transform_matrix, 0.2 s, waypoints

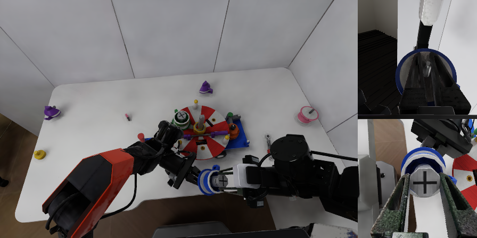R 161 -57 220, 20 73 -65, 98 -12 16, 29. L 175 -24 150, -59 -80 -9, 81 -58 -12, 8. Camera 73 61 688, 51 -5 -86, -9 -100 0
right matrix: -0.038 0.980 0.197 0.161 0.673 -0.121 0.730 -0.057 0.739 0.160 -0.655 0.220; gripper: 0.029
left matrix: -0.040 0.806 -0.591 0.175 0.146 -0.581 -0.801 -0.024 -0.989 -0.118 -0.094 0.150; gripper: 0.008

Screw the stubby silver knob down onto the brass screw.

right matrix: -0.035 0.981 0.191 0.161 0.675 -0.118 0.728 -0.057 0.737 0.154 -0.658 0.218; gripper: 0.015
left matrix: -0.040 0.805 -0.592 0.175 0.145 -0.582 -0.800 -0.024 -0.989 -0.118 -0.094 0.150; gripper: 0.000
